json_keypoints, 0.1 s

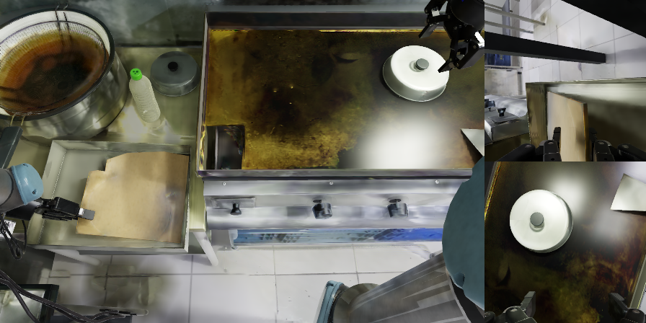R 564 -391 392, 8 3 -100, -96 -27 -9, 82. L 306 386 103, -6 -78 -62, 4 62 -79, 32. Camera 79 -2 926, 41 0 -91, 0 -100 0
{"right": {"points": [553.8, -393.9, 512.0, 612.6, -377.2, 396.8, 514.7, -404.4, 388.0]}, "left": {"points": [313.1, 480.1, 177.3, 307.2, 402.0, 82.8, 305.0, 370.0, 123.7]}}

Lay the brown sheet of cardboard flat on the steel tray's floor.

{"right": {"points": [553.9, -393.9, 511.8, 612.5, -377.0, 396.5, 514.6, -404.3, 387.8]}, "left": {"points": [311.1, 472.9, 153.5, 306.9, 418.4, 40.6, 303.2, 364.9, 90.3]}}
